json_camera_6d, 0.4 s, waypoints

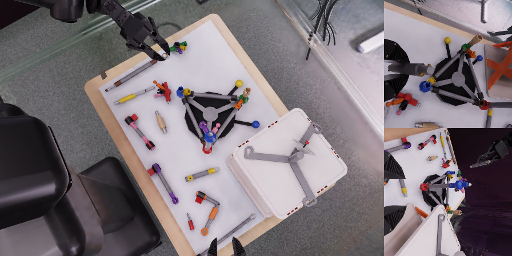R 81 284 784, -3 -75 67, 100 -3 1, 38. L -88 -227 972, 56 39 73, -68 73 13, 16. Camera 1102, 0 -25 -97
{"right": {"position": [0.081, 0.284, 0.784], "rotation": [-0.016, -0.666, -0.746, 1.000, -0.030, 0.006], "gripper": 0.038}, "left": {"position": [-0.088, -0.227, 0.972], "rotation": [0.482, 0.563, -0.671, -0.675, 0.727, 0.125], "gripper": 0.016}}

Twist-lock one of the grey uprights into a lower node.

{"right": {"position": [0.081, 0.284, 0.784], "rotation": [-0.014, -0.666, -0.746, 1.000, -0.029, 0.007], "gripper": 0.040}, "left": {"position": [-0.089, -0.199, 0.979], "rotation": [0.566, 0.298, -0.769, -0.521, 0.852, -0.054], "gripper": 0.001}}
